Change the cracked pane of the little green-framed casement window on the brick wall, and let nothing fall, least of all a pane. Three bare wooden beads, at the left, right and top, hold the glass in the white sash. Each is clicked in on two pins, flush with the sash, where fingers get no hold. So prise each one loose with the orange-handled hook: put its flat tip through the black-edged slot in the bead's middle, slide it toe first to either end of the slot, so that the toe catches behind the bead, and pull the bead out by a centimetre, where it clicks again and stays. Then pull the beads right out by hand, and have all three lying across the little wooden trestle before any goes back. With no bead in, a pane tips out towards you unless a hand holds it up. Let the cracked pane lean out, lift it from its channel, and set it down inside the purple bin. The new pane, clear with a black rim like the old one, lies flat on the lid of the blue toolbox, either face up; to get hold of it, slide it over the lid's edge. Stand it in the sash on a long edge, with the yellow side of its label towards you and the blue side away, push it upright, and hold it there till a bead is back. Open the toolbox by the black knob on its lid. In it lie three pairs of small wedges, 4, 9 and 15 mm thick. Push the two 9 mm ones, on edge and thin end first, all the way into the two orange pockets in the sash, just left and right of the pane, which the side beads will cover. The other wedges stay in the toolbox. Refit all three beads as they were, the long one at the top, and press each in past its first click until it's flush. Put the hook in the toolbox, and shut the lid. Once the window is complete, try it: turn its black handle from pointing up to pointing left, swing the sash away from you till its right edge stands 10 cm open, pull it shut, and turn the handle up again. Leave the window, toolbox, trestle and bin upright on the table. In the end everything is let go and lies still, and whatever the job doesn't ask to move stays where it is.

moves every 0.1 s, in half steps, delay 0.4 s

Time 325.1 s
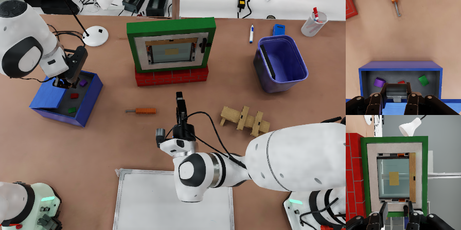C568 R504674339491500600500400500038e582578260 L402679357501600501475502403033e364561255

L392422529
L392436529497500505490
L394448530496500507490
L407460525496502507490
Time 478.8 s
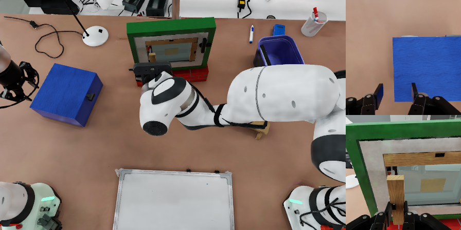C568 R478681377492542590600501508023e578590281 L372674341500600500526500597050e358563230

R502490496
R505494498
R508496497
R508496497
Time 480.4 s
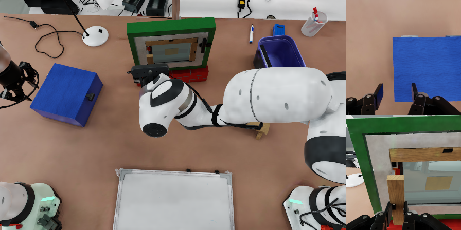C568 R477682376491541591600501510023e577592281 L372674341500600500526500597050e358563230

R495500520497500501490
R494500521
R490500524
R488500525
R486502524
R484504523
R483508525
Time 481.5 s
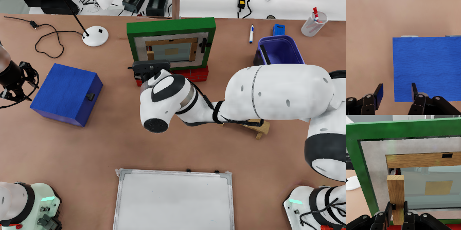C568 R477680380490541591600503509023e577592282 L372674341500600500526500597050e358563230

R483514516
R484514514
R488514512
R491510509
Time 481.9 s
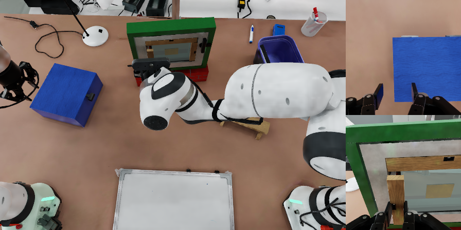C568 R477680381490541591600503509023e577592283 L372674341500600500526500597050e358563230

R496506509
R496506509
R496506509
R496506509
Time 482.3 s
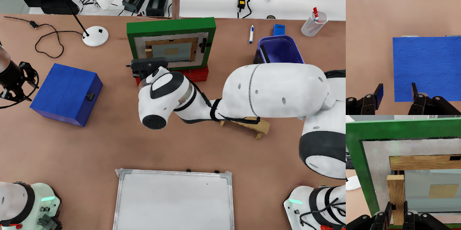C568 R475681382490541591599501511023e576594283 L372674340500600500526500597050e358564230

R499506506
R504508506
R505508507
R507510508
R507510508
R507510508
R507510508
R507510508
R505508507
R505504507
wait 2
R503498495
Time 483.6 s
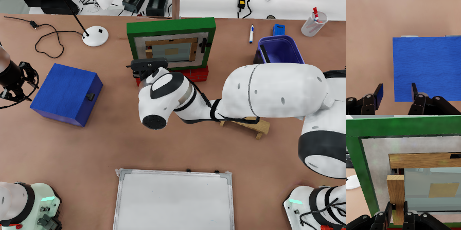C568 R476682382490542590599501510023e576594284 L372674340500600500526500597050e358564230

R503498495
R503498495
R503498495
R503498495
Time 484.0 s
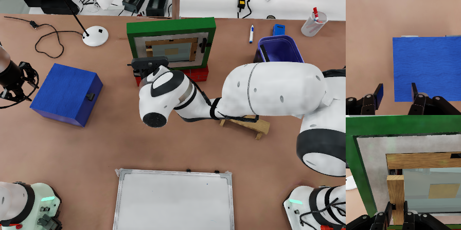C568 R476682383490542590599501510023e576595284 L372674340500600500526500597050e358564230

R503498495
R503498495
R503498495
R502498496
R504498497
R504498497
R504498497
R504498497
hold
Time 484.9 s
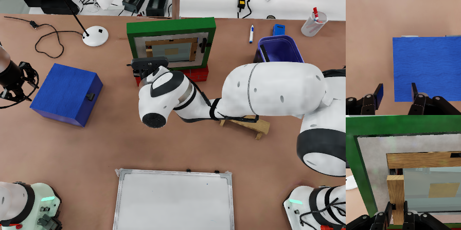C568 R476682383491542590600501510023e576594284 L372674340500600500526500597050e358564230

hold
hold
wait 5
R498498508
R496498513
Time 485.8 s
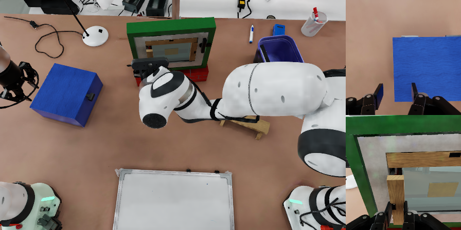C568 R476682383491542590600501510023e577594284 L372674340500600500526500597050e358564230

R495498520
R492498525
R491498531
R488500537
R489502535
R490506533
R490510529
R491510522
R492510512
R494508504
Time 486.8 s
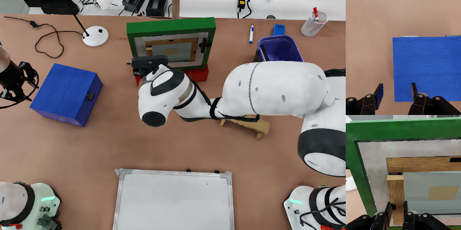C568 R476681384491542590600501510023e576594284 L372674340500600500526500597050e358564230

R494508499
R495506497
R495506497
R495506497
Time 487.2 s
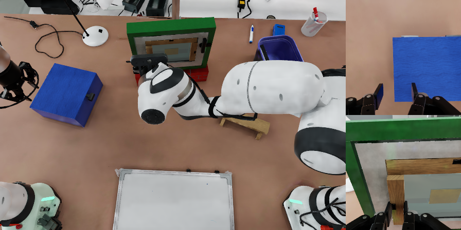C568 R475681386491542591600501509023e576596285 L372674340500600500526500597050e358564230

R495506497
R495506497
R495506497
R495506497
R495506497
R495504497
R495502497
R495500497
R495500497
R495500497
R495500497
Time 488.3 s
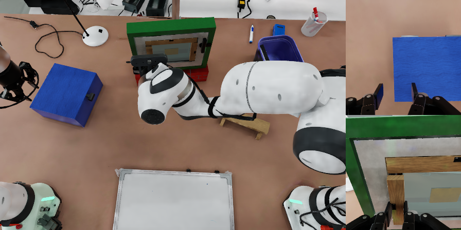C568 R475682386491542590600501509023e576596285 L372674340500600500526500597050e358564230

R495500497
R496500489500498500514
R497500483498498499510
R498500477498498499510
R503498472
R512494475
R514494471
R513494469
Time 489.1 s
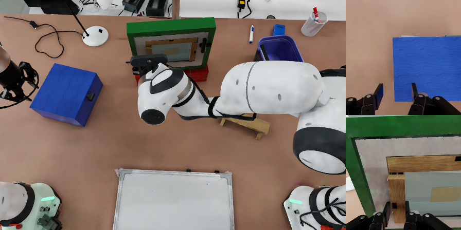C568 R474683385490543590599502511034e576596285 L372674340500600500526500597050e358564230

R514490471
R519486480
R524482492504504500500
R527480495504506500500
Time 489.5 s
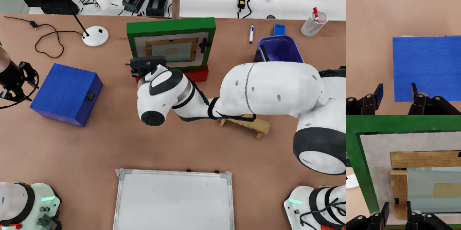C568 R473684383489543589599501511033e575596285 L372674340500600500526500597050e358564230

R529480496504506500500
R529480496504506500500
R526480497504506500500
R520482496
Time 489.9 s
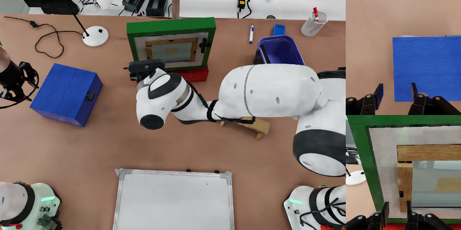C568 R472684381489544589599501512033e575596284 L372674340500600500526500597050e358564230

R513488497
R505496498
hold
R495504502
R494504504
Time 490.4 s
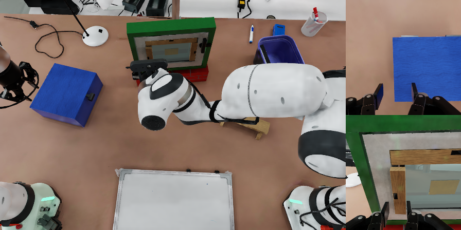C568 R476682381491543590600501510033e576594283 L372674340500600500526500597050e358564230

R494502504
R494502504
R494502504
R494502504
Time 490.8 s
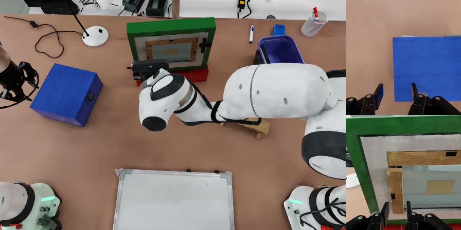C568 R476682380491542590600500510033e577593283 L372674340500600500526500597050e358564230

R494502504
R494502504
R494502504
R494502504
R496502504
R496502503
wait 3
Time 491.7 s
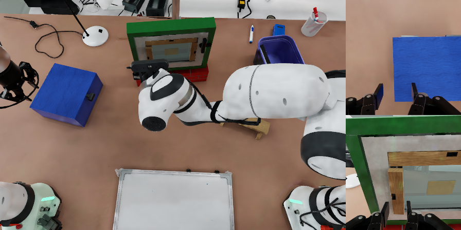C568 R476682380491542590600501509033e577593283 L372674340500600500526500597050e358564230

hold
hold
R501500498500498500466
R501500498500498500466
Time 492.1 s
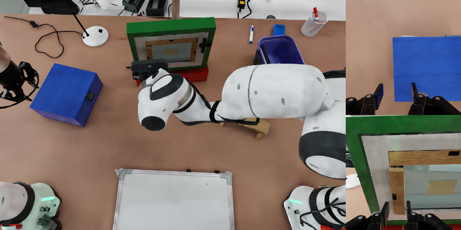C568 R476682381491542590600501509033e576594283 L372674340500600500526500597050e358564230

R501500498500500500467
R501500498498500499483
hold
hold
hold
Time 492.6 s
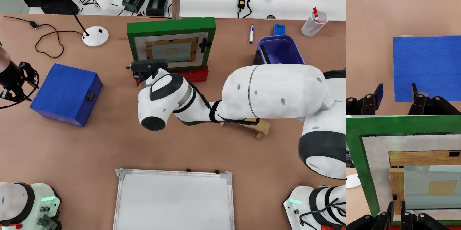C568 R475682381491542590600500510002e576594283 L372674340500600500526500597050e358564230

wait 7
R500500504
R499500511
R497500519
R497502523
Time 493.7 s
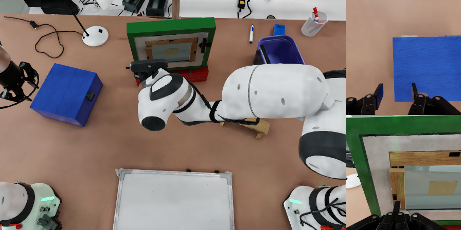C568 R476682381491542590600500510000e576594283 L372674340500600500526500597050e358564230

R496506530
R496508531
R495512533
R494512535
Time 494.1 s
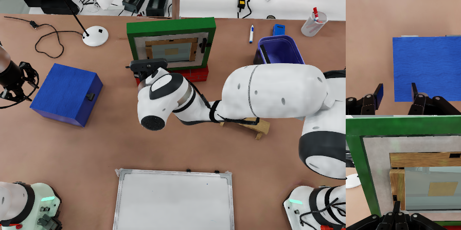C568 R475681381491542590600500510000e576594284 L372674340500600500526500597050e358564230

R492512534
R492512534
R494512535
R495510538
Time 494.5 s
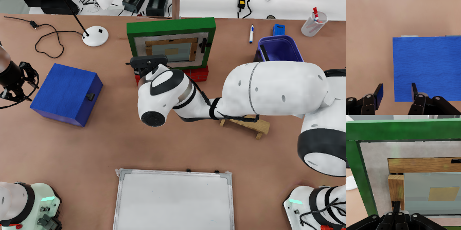C568 R475681384491542590600500510000e576595285 L372674340500600500526500597050e358564230

R496508536
R497508538
R497508538
R497508541
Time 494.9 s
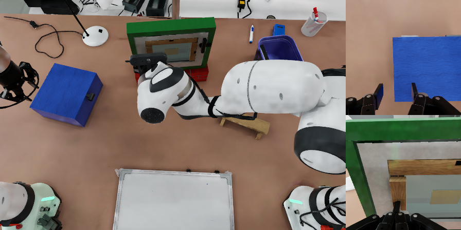C568 R475681386491543590599500510000e576596286 L372674340500600500526500597050e358564230

R497508541
R497508541
R497508541
R497508541
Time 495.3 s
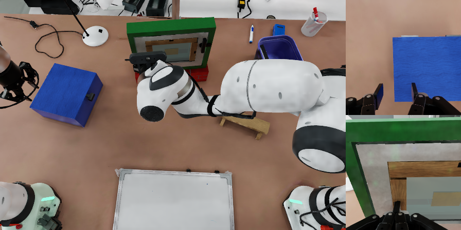C568 R475681387491543590600500510000e576596286 L372674340500600500526500597050e358564230

R497508541
R497508541
R497508541
R497508541
R500498513501500503540
R501486485501500503540
R504482473501500503539
R512470448504500502526
R521462426504500502515
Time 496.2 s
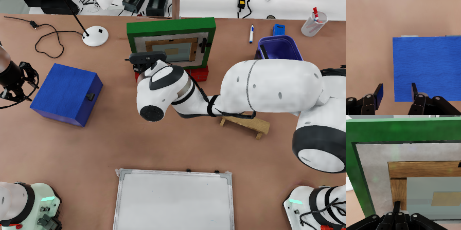C568 R475681387491543590600500510000e576596286 L372674340500600500526500597050e358564230

R528464425
R560462438510504503500
R587462456516506504500
R589470473516504504500
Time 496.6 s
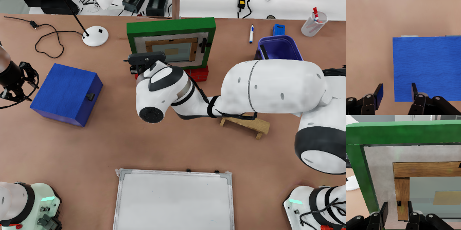C568 R473679383489544589599500512039e577594284 L372674340500600500526500597050e358564230

R600468483519502503500
R606466488521502504500
R597466490521502504500
R600466487522502504500
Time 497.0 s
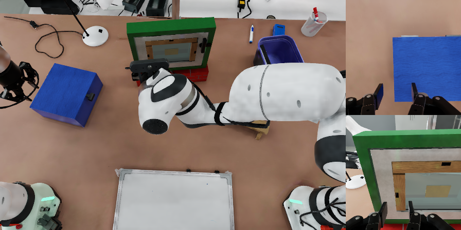C568 R479675375490541591599500511040e581587279 L372674340500600500526500597050e358564230

R601462485524500505500
R589464486521500506500
R593464484521500506500
R597460484522498504500
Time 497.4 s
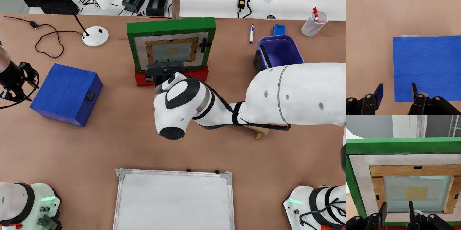C568 R492672375491534594600499510040e587580276 L372674340500600500526500597050e358564230

R586462485521498506500
R590462485521498506500
R595460485521498506500
R583462486521498506500
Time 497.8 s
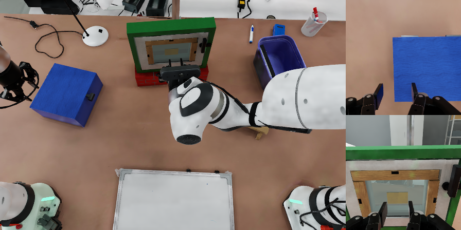C568 R504669374491526596600499509040e592575272 L372674340500600500526500597050e358564230

R581462485520496505500
R572464485519496507500
R565464486517496506500
R558468486517496506500
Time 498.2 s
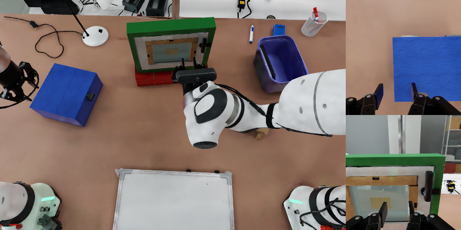C568 R516666373492518598600499508040e597571269 L372674341500600500526500597050e358564230

R546470489513496506500
R529476492511496505500
R516478495508494506500
R507480504508494506500
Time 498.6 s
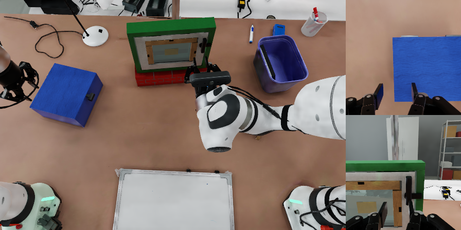C568 R525663372492512599600499508040e602568266 L372674341500600500526500597050e358564230

R505484512506494505500
R505486518506496505500
R503488521506496505500
R500488522505496507500
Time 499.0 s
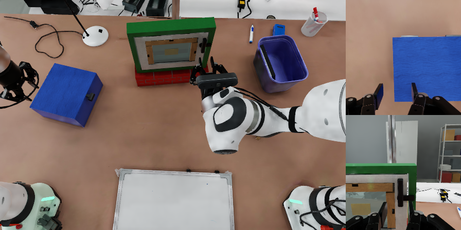C568 R528662371492510599600499508040e604567265 L372674341500600500526500597050e358564230

R496490525504496506500
R493492523504496506500
R491494518504496506500
R490498515502494505500
